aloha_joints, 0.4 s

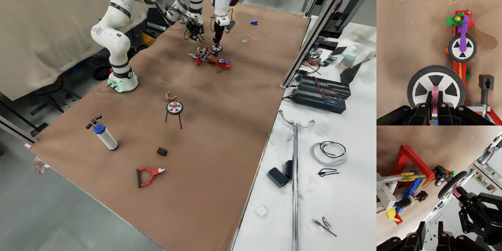R joints 83 48 0 -84 -62 86 0, 300 42 144, 84 -46 -31, 53 55 64, 23. L joints -31 26 -20 -108 13 132 -56, 427 53 126, 1 0 -100, 0 -100 0, 10. Camera 855 -1124 852, -29 49 -82, 87 49 -2
[-0.538, 0.459, -0.341, -1.886, 0.225, 2.303, -0.980, 0.11, 1.453, 0.837, 0.007, -1.472, -1.080, 1.495, 0.006, 0.26]

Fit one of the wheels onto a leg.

[-0.544, 0.486, -0.333, -1.882, 0.237, 2.322, -0.989, 0.00, 1.453, 0.837, 0.007, -1.472, -1.080, 1.495, 0.006, 0.28]
